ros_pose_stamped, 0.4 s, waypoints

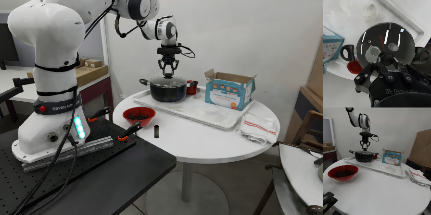R 747 197 160, -2 -1 -100, -56 83 1, 46. Camera -217 -611 482, 68 61 -40, 67 -74 0
pose: {position: {x: 0.7468, y: 0.1971, z: 0.1597}, orientation: {x: 0.295, y: -0.955, z: 0.000, w: 0.010}}
gripper: {position: 0.0460}

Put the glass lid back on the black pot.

pose: {position: {x: 0.7474, y: 0.1966, z: 0.1557}, orientation: {x: 0.297, y: -0.955, z: 0.001, w: 0.009}}
gripper: {position: 0.0064}
